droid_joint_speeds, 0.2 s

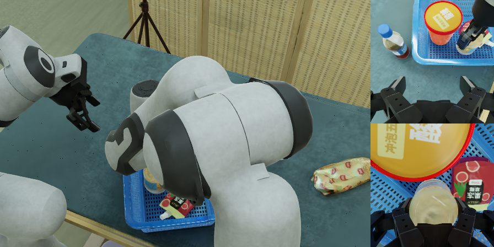R joints 42 11 5 -141 -2 152 19, 329 97 88, -1 -1 -100, -28 -96 1, 63. L joints 11 -29 8 -166 -39 137 61, 357 283 211, 26 -42 -87, -86 -52 -1, 85. Camera -225 -236 1062, 59 26 -77, 40 -91 0

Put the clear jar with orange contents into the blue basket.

[0.00, 0.04, 0.00, 0.00, -0.01, 0.04, 0.01, 0.72, 0.00, 0.00, 0.00, 0.00, 0.00, 0.00, 0.00, 0.00]
